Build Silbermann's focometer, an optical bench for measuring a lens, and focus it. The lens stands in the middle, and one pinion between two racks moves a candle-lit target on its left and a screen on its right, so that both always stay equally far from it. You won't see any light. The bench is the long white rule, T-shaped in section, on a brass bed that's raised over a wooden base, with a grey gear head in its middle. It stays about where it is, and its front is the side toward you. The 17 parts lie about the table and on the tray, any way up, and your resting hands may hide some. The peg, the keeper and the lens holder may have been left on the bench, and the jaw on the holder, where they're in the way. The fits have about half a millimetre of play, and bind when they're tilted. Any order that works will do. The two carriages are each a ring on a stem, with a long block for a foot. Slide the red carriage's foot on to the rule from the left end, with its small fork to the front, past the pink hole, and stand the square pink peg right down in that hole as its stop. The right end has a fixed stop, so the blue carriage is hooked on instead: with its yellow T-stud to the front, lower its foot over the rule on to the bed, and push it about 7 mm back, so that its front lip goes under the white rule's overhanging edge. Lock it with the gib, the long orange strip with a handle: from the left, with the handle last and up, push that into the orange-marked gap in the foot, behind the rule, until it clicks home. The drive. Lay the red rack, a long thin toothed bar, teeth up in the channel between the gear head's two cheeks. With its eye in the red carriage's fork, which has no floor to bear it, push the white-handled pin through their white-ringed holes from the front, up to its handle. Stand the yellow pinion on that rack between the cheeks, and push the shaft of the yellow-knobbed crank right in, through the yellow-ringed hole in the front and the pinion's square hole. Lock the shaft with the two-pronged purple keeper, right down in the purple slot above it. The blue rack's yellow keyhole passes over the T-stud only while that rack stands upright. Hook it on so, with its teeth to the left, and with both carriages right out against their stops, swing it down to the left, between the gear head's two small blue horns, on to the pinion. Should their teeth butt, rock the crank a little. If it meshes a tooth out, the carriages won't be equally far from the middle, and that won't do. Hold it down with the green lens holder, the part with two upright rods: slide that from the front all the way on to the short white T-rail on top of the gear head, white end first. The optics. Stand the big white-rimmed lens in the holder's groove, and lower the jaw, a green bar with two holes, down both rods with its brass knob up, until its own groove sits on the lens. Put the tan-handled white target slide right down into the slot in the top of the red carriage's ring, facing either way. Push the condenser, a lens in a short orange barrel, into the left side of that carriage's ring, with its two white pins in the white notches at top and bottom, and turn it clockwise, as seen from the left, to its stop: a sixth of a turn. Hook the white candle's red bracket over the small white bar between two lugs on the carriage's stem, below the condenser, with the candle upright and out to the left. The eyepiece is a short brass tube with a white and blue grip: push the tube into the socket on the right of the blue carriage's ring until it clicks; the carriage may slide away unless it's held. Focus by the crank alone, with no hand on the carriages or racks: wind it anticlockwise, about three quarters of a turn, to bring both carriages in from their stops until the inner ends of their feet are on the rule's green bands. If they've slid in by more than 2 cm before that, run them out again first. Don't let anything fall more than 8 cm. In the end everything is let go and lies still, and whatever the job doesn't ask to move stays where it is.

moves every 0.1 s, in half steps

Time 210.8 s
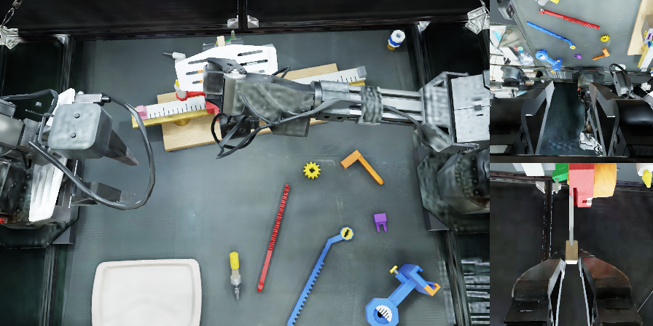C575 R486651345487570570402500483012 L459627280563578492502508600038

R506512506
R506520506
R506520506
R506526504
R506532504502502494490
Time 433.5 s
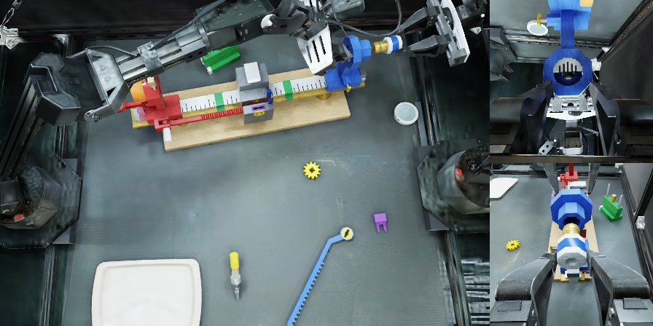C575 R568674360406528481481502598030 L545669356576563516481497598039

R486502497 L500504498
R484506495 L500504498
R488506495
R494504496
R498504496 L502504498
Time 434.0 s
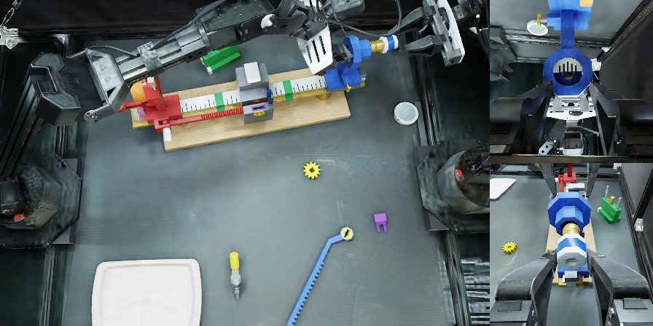C575 R566674360406528482482501598030 L545669356576563516481497598039

R498504496 L502504498
R498504496 L500504498
R498504496
R498504496 L502504498
R498504496
R498504496
R498504496
R498504496 L500504498
hold
L502504498
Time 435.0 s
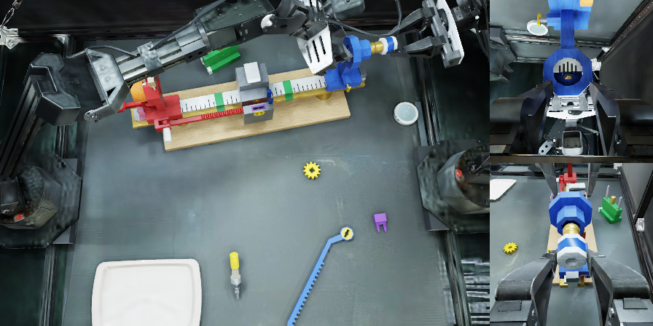C575 R566675360406528482482502598030 L545669356576563516481497598039

L500504498
hold
R496500498 L502504498
R494498496500500502490 L502504498
R490498495 L500504498
R488498497 L500504498
R486500497
R484498497
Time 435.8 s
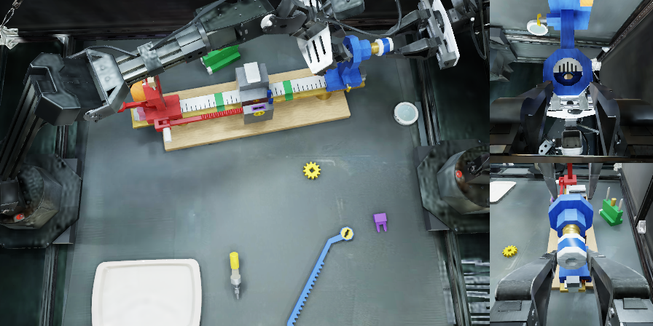C575 R563675359405527482482502598030 L545669356576563516481497598039

R488498497 L500504498
R488498497
R486498495 L500504498
R488498497
R486498495
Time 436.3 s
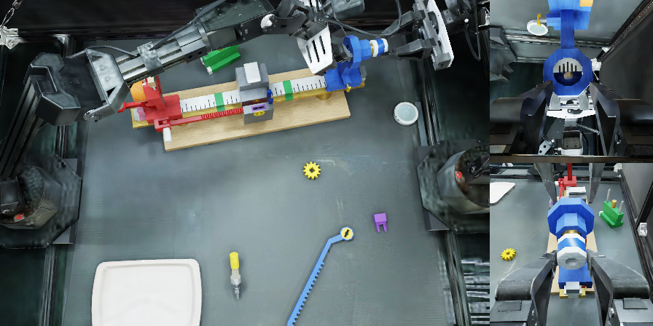C575 R561675359405526482482502598030 L545669356576563516481497598039

R484498497
R484498497
R486498497
R486498497
R486498497
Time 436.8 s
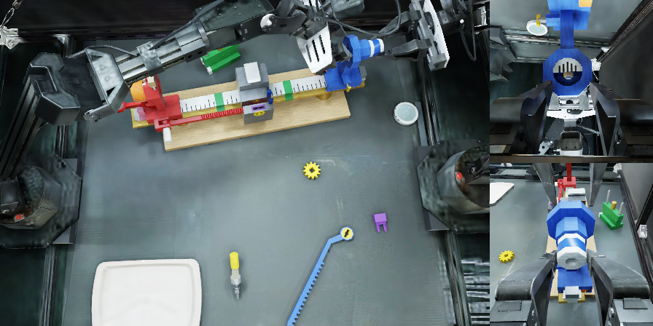C575 R559675358405527483482501598030 L545669357576563516481497598039

R484498495
R484498495 L502504496
R484500495 L502504494
R500500500500500500490 L504502494
L502502494
L502502494
L502504496
R500502500500500500531 L502502496
R500500500500500500531 L502504496
R500502500500500500526 L502502496
R500502500498500500507 L502502496
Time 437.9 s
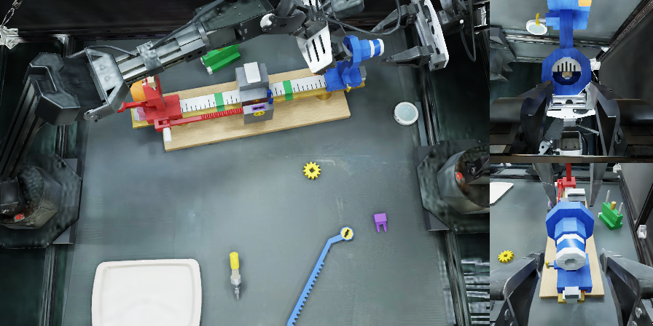C575 R559675358405526483482501598059 L545669357576563517481497598039

L502504496
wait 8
L500502498
hold
hold
L500502498
L500502498
hold
L500502498
L500502498
L500502498
hold
hold
hold
R516496503502502500500 L486474495
R530490508 L470450494502500498500
R530490508 L470446494
R547484516 L464436494
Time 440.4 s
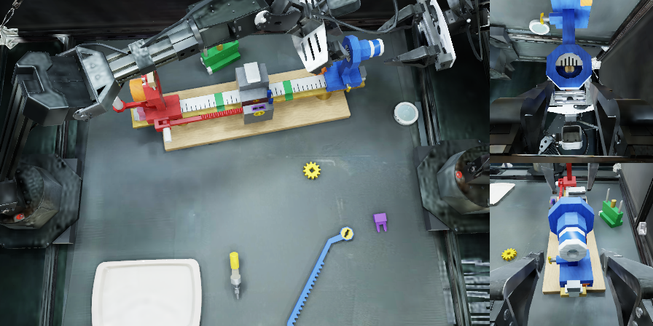C575 R563675359405526482482502598060 L542666355576564516481497598039

R565480521 L456444494
R553484519 L464456498
R548480510506498498500 L463444488500500498500
R544472500510492497500 L459438474500502498500
R538474500510494497500 L465442476
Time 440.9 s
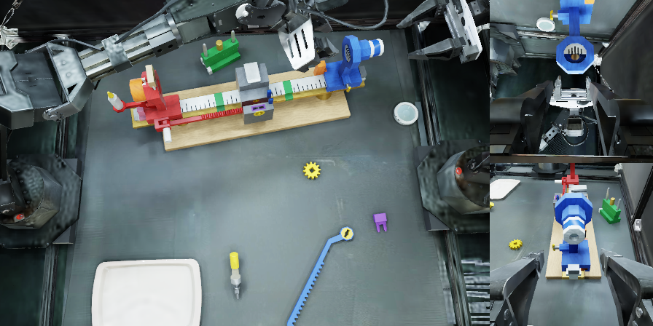C575 R573671360406527481480500598060 L535657351576563515482498598039

R519474489514490495500 L474438465502504496500
R497476476518484493500 L478438455502506498500
R491478476518484495500 L480442453502506498500
R482480469520482495500 L488436451502506496500
R476480465522482495500 L495436450502506494500
